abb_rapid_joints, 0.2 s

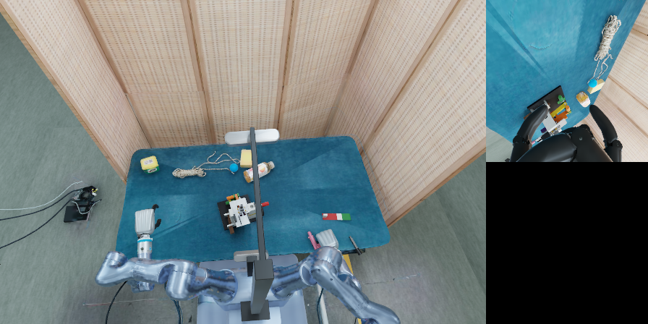R joints -39 -95 50 -95 -154 21 -11, 201 -364 12, -6 25 -97, 97 26 1, 19, tips -29 100 108, -50 114 132, -52 87 95, -55 85 65, -70 83 53. L joints -15 -72 11 -93 74 107 9, 332 409 206, 53 -50 -69, 82 7 57, 51, tips 25 94 124, 45 132 140, 38 76 82, 48 74 63, 62 70 51. Camera -181 36 1406, 54 -2 -84, -6 -100 -1
T_ROB_R: MoveAbsJ [-39.3,-94.9,50.4,-94.5,-154.0,20.6,-10.7], vmax, fine, tool0;
T_ROB_R: g_MoveTo 18.8;
T_ROB_R: Set_thumb [-29.4,99.9,108.2];
T_ROB_R: Set_index [-50.4,114.4,131.6];
T_ROB_R: Set_middle [-52.4,86.8,94.9];
T_ROB_R: Set_ring [-55.1,84.6,64.8];
T_ROB_R: Set_little [-70.4,82.7,53.1];
T_ROB_L: MoveAbsJ [-14.7,-72.3,11.1,-93.1,73.6,106.6,9.3], vmax, fine, tool0;
T_ROB_L: g_MoveTo 50.5;
T_ROB_L: Set_thumb [24.5,94.4,124.0];
T_ROB_L: Set_index [44.9,131.6,140.5];
T_ROB_L: Set_middle [38.2,75.8,82.4];
T_ROB_L: Set_ring [48.3,74.5,63.2];
T_ROB_L: Set_little [62.4,70.3,51.2];

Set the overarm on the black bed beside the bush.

T_ROB_R: MoveAbsJ [-41.6,-91.8,52.0,-101.3,-153.0,17.3,-10.3], vmax, fine, tool0;
T_ROB_R: g_MoveTo 0.0;
T_ROB_R: Set_index [-50.4,114.2,131.6];
T_ROB_L: g_MoveTo 52.6;
T_ROB_L: Set_thumb [24.5,94.5,123.8];
T_ROB_L: Set_index [44.9,131.5,140.5];
T_ROB_L: Set_little [62.3,70.3,51.1];
